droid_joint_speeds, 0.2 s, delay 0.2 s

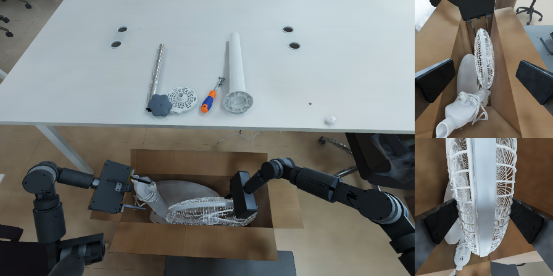R joints -13 103 128 38 -24 48 108, 370 5 441, -19 36 -92, -98 -12 15, 67. L joints -116 -69 84 -105 -82 117 57, 365 324 597, -4 -78 -62, -100 5 -1, 86. Camera 179 80 1331, 51 3 -86, 4 -100 -1

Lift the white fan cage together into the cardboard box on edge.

[-0.03, 0.00, 0.00, -0.02, 0.00, 0.00, -0.01, 0.69, 0.00, -0.01, -0.01, 0.00, 0.01, 0.01, 0.00, 0.00]
